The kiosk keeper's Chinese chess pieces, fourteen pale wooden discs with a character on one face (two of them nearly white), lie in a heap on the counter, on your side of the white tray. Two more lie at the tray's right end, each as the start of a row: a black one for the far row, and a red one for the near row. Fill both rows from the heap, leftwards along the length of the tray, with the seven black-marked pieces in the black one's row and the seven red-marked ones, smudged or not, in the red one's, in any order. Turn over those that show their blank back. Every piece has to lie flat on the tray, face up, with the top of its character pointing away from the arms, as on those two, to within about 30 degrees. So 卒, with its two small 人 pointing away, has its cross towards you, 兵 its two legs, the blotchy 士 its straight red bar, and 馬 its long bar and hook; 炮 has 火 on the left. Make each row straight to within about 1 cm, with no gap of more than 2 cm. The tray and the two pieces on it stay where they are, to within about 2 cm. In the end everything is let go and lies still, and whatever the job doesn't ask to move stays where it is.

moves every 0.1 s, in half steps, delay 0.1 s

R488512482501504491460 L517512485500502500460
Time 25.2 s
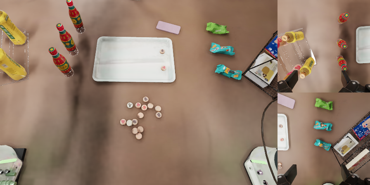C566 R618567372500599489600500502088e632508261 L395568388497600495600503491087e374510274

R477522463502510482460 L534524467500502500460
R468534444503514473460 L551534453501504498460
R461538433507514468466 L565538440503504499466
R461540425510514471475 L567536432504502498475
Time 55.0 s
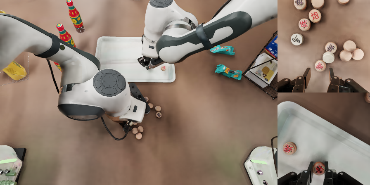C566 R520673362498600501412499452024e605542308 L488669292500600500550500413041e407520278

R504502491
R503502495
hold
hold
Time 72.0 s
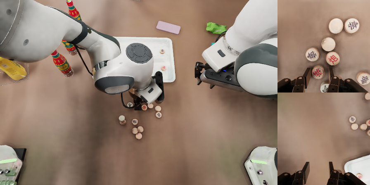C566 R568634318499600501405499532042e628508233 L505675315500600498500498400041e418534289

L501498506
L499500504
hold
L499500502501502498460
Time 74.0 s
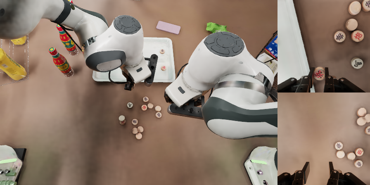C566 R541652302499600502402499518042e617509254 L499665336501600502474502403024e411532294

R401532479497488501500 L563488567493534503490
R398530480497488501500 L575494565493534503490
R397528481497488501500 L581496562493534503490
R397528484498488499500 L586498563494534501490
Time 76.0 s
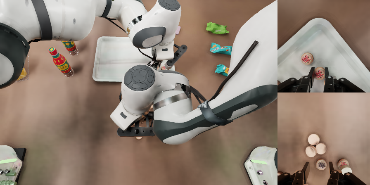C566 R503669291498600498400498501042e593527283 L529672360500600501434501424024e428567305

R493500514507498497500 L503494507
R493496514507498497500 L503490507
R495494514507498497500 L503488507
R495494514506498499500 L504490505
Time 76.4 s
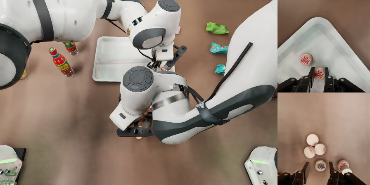C566 R502670291498600498400498501042e592528284 L529673360500600501434501424024e428567305

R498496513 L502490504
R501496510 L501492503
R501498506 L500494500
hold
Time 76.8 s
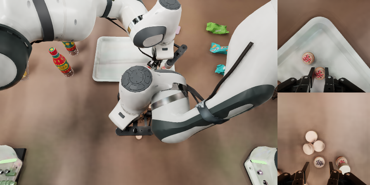C566 R502669293499600501400499501042e592528284 L529672361500600501434500425024e428568305

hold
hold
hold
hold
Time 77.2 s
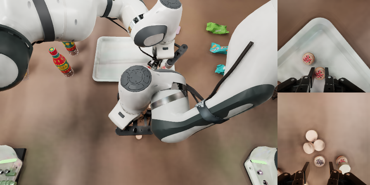C566 R502669293499600501400499501042e592528284 L529672360500600500433500425024e428569305

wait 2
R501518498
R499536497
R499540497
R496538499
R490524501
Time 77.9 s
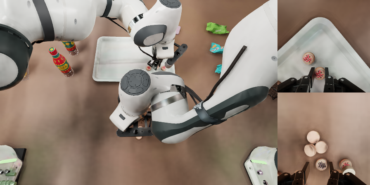C566 R503674292501600501400501500042e591530285 L529672361500600500434500425024e428569305

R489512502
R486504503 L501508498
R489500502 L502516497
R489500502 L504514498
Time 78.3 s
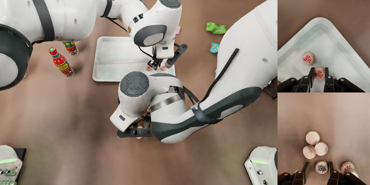C566 R503675292501600500400501501042e590531286 L529672361500600500434500425024e428569305

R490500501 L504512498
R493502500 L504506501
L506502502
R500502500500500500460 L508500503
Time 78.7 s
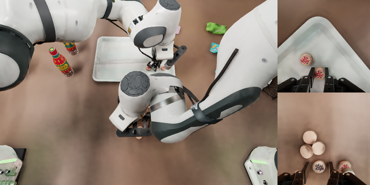C566 R501675293499600501400499501042e589531286 L529674360500600499434499425024e428569305

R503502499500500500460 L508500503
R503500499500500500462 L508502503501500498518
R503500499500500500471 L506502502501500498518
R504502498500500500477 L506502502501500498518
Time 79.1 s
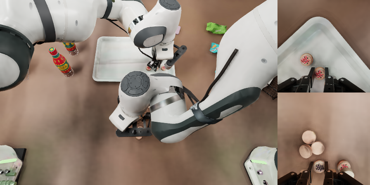C566 R501675293499600501400499501024e589531286 L529673360500600499434499425030e428570305

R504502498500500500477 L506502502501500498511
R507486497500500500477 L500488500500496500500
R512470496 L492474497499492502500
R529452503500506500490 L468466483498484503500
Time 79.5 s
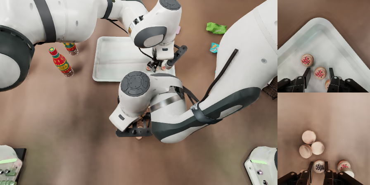C566 R501675293499600501400499501024e590530285 L530673360500600499434500425041e428569305

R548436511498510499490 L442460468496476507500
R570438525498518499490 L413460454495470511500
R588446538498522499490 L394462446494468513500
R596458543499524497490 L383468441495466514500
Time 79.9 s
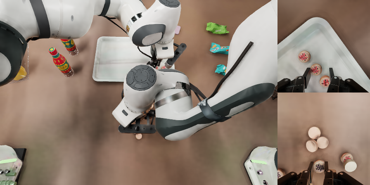C566 R507670297499600501400499508024e595526284 L525670357498600497441496419041e426563305

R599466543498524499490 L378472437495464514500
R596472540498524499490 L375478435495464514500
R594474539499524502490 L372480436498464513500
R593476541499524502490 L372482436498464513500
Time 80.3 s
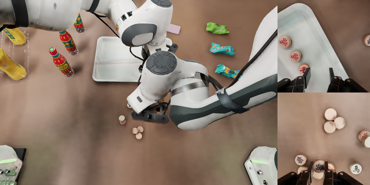C566 R520668305500600501402499521024e602521282 L513668350492599494454491412041e420551304

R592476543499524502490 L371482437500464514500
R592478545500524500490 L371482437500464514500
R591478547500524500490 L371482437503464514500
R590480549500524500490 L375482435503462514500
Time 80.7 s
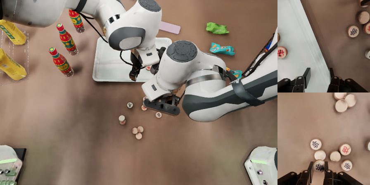C566 R533667312500600501406499535024e608518280 L500667343487599490467486407041e415542302

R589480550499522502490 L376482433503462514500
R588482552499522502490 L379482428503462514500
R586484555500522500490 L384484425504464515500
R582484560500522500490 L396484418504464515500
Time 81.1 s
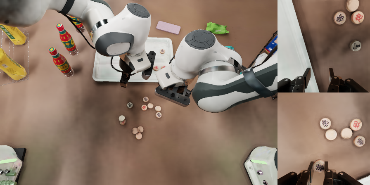C566 R545667321500600501412500547024e613516279 L488666334482598487482484403041e410534297

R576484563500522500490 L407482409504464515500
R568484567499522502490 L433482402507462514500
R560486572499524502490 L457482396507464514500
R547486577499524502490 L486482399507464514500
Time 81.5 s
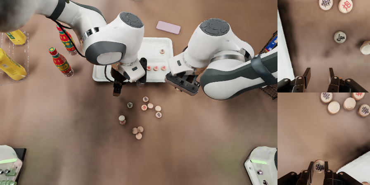C566 R556666332500600501419500559024e616515280 L481666322477596485497484401041e409529292

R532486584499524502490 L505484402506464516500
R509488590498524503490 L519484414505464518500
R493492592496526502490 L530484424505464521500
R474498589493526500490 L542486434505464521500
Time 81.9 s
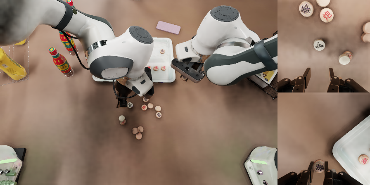C566 R560664345499600504426496568024e618516283 L487664308474595484512487402041e412529288

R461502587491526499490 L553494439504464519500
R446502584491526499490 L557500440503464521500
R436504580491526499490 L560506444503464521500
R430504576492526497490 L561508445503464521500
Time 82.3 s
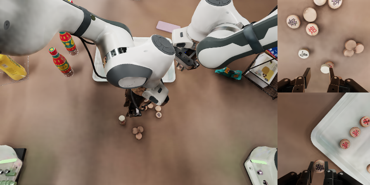C566 R556664357498600504435496576024e616520289 L496662300471594483524490404041e418532286

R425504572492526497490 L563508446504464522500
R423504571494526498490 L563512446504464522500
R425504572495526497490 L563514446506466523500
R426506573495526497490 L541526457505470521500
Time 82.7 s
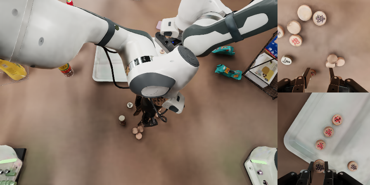C566 R546664367498600503446496584024e612527296 L506663290466592479538493408041e426540285

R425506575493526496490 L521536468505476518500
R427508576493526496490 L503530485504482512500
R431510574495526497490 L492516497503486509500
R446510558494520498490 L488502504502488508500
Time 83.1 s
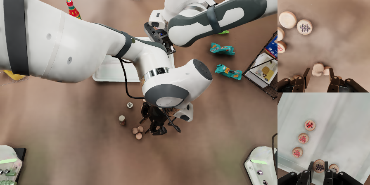C566 R534665378499600503459496591024e605535302 L512668284463590478546497411041e433547284

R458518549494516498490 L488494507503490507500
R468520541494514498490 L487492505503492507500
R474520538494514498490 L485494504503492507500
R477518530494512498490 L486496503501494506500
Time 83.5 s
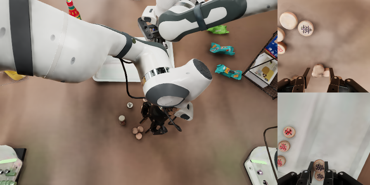C566 R530667384499600504465496594024e602541306 L512668285462590477548497412041e433548284

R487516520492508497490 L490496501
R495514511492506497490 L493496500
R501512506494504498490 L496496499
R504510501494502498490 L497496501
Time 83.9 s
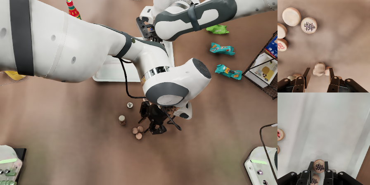C566 R529671387499600503469497595024e600546309 L511668285461589476550499413041e433548284

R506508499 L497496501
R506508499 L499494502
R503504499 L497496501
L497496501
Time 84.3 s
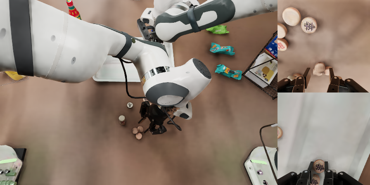C566 R530673387500600502469498595024e600547309 L511668285461589476550499413041e433548284

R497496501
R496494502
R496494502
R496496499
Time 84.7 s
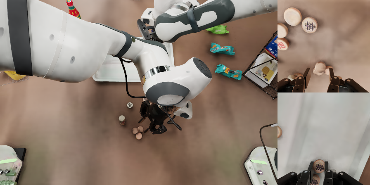C566 R530673387500600502470498595024e600547309 L511667285461589476550499413041e433548284

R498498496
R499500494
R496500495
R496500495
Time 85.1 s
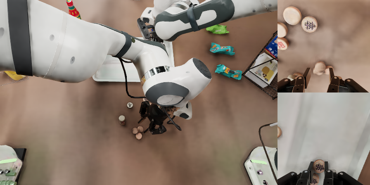C566 R530673388500600501470499595024e599548310 L510668285461589476550499413041e433548284

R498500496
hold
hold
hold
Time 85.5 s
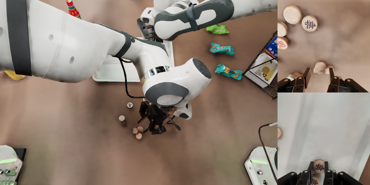C566 R530673387500600501469499595024e599548310 L510667285461589477550499413041e433548284

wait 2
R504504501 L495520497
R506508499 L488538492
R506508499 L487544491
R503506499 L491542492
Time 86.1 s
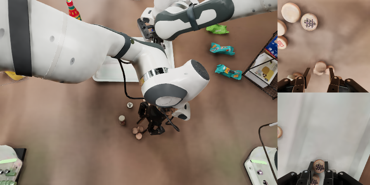C566 R530674387500600500470500595024e600548310 L508670284460589477550499413041e433548284

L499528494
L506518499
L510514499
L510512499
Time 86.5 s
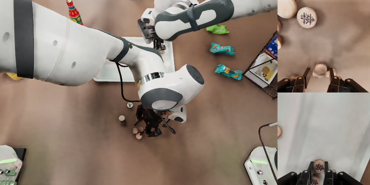C566 R531674387500600500470500595024e600548310 L507672284460589476550499413041e433548284

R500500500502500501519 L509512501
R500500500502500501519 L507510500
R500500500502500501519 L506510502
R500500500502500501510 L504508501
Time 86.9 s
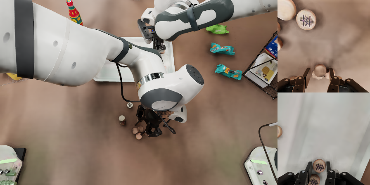C566 R531674387500600500470500595040e600548310 L507673284461589477550499413041e433548284

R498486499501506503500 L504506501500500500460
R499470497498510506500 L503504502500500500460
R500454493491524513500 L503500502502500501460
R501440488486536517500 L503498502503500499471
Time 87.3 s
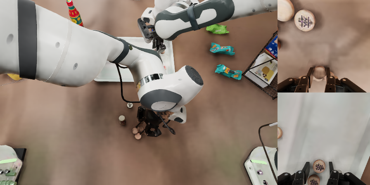C566 R529672387497600499473500596042e601547310 L507674283461589476550499413024e433548284

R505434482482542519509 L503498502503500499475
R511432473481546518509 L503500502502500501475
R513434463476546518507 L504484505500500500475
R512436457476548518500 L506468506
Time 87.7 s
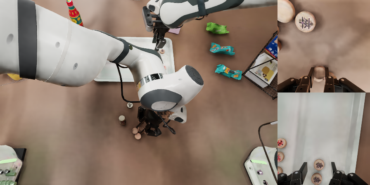C566 R528664387483598492493507600051e606543310 L508674284462589477550499413024e433548284

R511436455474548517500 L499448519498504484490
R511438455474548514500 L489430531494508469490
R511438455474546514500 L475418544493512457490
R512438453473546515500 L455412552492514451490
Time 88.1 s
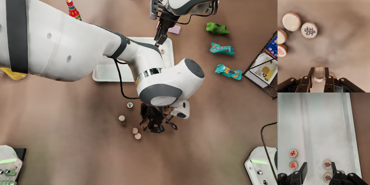C566 R528655384469594486514519597051e612538308 L512668289473593477547492412024e428543286

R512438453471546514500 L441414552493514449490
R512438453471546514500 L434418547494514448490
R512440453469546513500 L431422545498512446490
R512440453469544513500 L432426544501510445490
